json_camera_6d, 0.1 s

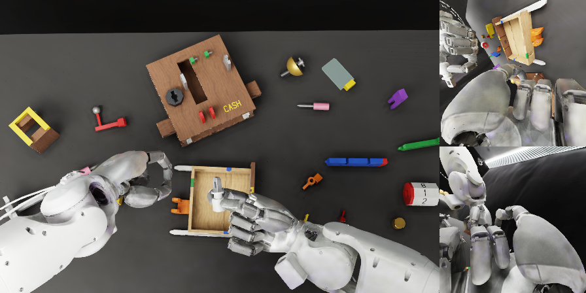R -1 91 812, -79 -23 -58, 58 6 -81, 17, tips -46 -79 193, -43 -103 192, -23 -75 100, -5 -78 94, 15 -85 83. L -91 63 939, 66 28 70, -23 -81 54, 0, tips -34 93 187, -35 98 186, -17 77 102, 2 78 96, 21 80 84. Camera 1026, 0 -23 -97
{"right": {"position": [-0.001, 0.091, 0.812], "rotation": [-0.220, 0.972, -0.083, 0.578, 0.061, -0.814], "gripper": 0.017, "thumb": [-0.046, -0.079, 0.193], "index": [-0.043, -0.103, 0.192], "middle": [-0.023, -0.075, 0.100], "ring": [-0.005, -0.078, 0.094], "little": [0.015, -0.085, 0.083]}, "left": {"position": [-0.091, 0.063, 0.939], "rotation": [-0.718, 0.516, 0.467, -0.230, -0.809, 0.541], "gripper": 0.000, "thumb": [-0.034, 0.093, 0.187], "index": [-0.035, 0.098, 0.186], "middle": [-0.017, 0.077, 0.102], "ring": [0.002, 0.078, 0.096], "little": [0.021, 0.080, 0.084]}}

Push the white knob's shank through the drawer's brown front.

{"right": {"position": [-0.001, 0.091, 0.812], "rotation": [-0.220, 0.972, -0.083, 0.578, 0.061, -0.814], "gripper": 0.000, "thumb": [-0.046, -0.079, 0.193], "index": [-0.043, -0.103, 0.192], "middle": [-0.023, -0.075, 0.100], "ring": [-0.005, -0.078, 0.094], "little": [0.015, -0.085, 0.083]}, "left": {"position": [-0.094, 0.065, 0.967], "rotation": [-0.725, 0.610, 0.319, -0.268, -0.677, 0.685], "gripper": 0.000, "thumb": [-0.034, 0.093, 0.187], "index": [-0.035, 0.098, 0.186], "middle": [-0.017, 0.077, 0.102], "ring": [0.002, 0.078, 0.096], "little": [0.021, 0.080, 0.084]}}
